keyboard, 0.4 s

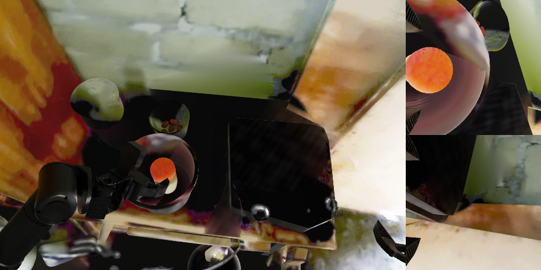R 483 753 188, -29 29 91, 95 -2 31, 94. L -141 809 322, 38 74 55, 82 0 -57, 94. Camera 995, 0 88 48, 100 0 0

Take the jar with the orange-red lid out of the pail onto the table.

L> d4 f14 w6
